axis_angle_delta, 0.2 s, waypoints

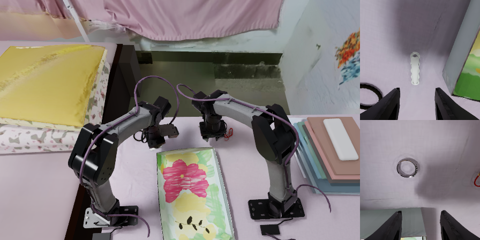R 291 -99 50, -14 -5 -99, 4 -100 4, 37. L 279 143 65, 0 1 -100, -95 -31 0, 34. Camera -107 43 912, 50 -1 -86, -4 -100 -2

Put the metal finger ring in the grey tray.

right position: 2.8 0.6 1.2; rotation: 0.28 -0.94 -0.22 8.3; gripper: 3.8
left position: 0.0 0.0 0.1; rotation: 0.13 -0.28 0.95 0.8; gripper: 3.3
